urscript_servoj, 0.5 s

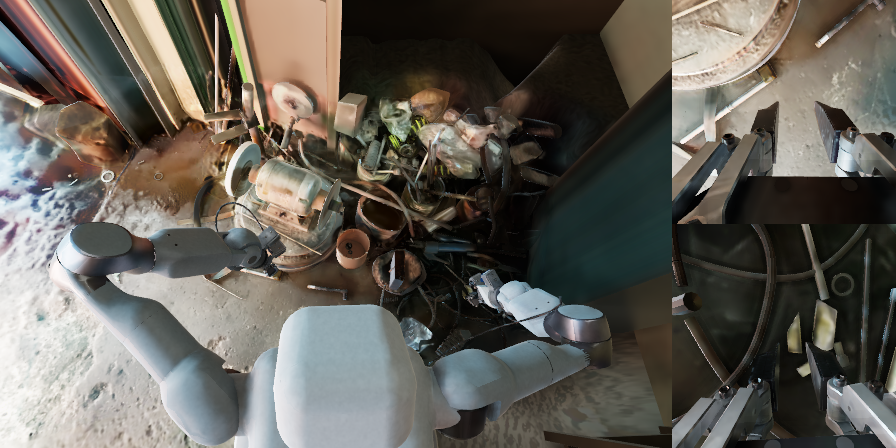R joints -20 24 -76 63 69 -7 -17, 335 -513 38, 24 13 -96, 49 -87 0, 23. L joints -47 -47 119 -111 -102 33 -10, 389 190 269, 11 -13 -99, -76 -65 0, 29. Camera 10 18 1503, 39 -3 -92, -3 -100 2
servoj([-0.3462, 0.4250, -1.3222, 1.0991, 1.1966, -0.1146, -0.3040]) # right
rq_move(197) # right
servoj([-0.8229, -0.8202, 2.0697, -1.9389, -1.7751, 0.5698, -0.1705]) # left
rq_move(181) # left

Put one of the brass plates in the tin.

servoj([-0.3694, 0.4780, -1.3290, 1.0231, 1.1884, -0.0755, -0.3231]) # right
rq_move(198) # right
rq_move(179) # left
